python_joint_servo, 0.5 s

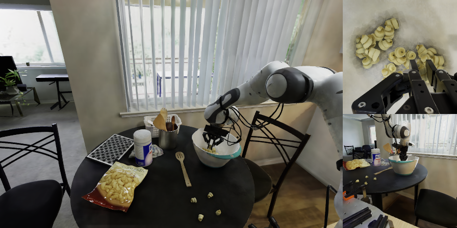R joints -2 41 3 -98 10 141 30, 675 26 102, 2 13 -99, 59 80 11, 17. Camera -89 521 736, 87 -26 -42, -28 -96 2
arm.servo_j([-0.031, 0.719, 0.044, -1.710, 0.169, 2.458, 0.523])
arm.gripper.move(0.017)

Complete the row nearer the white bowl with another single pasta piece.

arm.servo_j([0.058, 0.483, 0.015, -1.785, -0.027, 2.351, 0.413])
arm.gripper.move(0.003)
